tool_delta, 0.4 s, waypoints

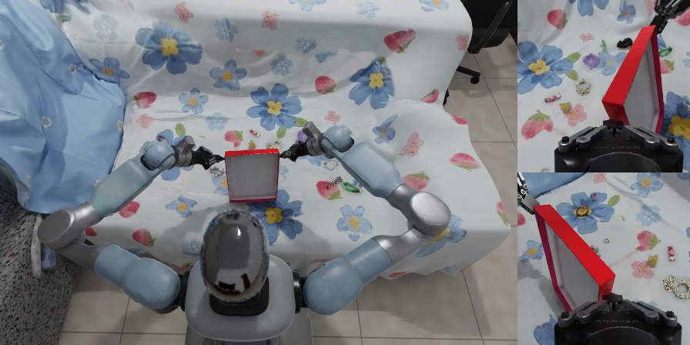R 83 1087 686, -59 76 26, 53 12 84, 0. L -142 1081 669, 62 68 38, 46 7 -89, 0. Camera 1365, 0 87 49, 100 0 0

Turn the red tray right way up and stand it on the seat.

R475486484503497507500 L512530514490499500500
